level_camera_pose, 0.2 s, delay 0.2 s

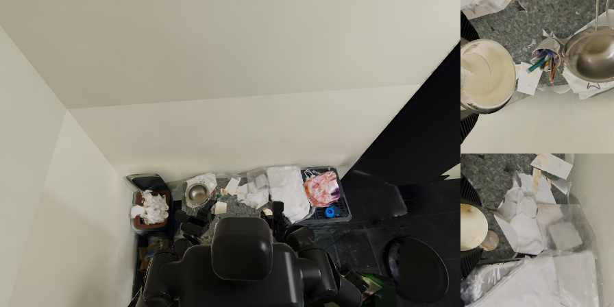R 218 1376 461, -15 76 63, 99 12 9, 48. L -70 1288 464, 38 64 67, 11 -75 65, 69. Camera 1495, 1 85 52, 100 -1 0
R555844365485576563599512509048 L482822366538564567511425565069

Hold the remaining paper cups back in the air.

R558845365494576564600501509042 L482822366538564567511425565062
